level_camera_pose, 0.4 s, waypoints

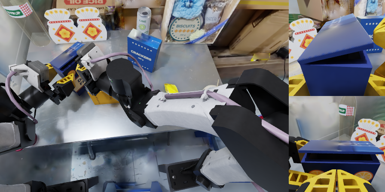R -151 383 264, -81 15 57, 57 -1 82, 0. L -215 423 265, 54 8 84, 84 1 -54, 50. Camera 551, 8 91 41, 100 -9 0
R462596316419515557557499582000 L446606316554508584584501446050

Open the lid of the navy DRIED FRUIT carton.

R460593319419512557557499582000 L446606316554509584584501446039
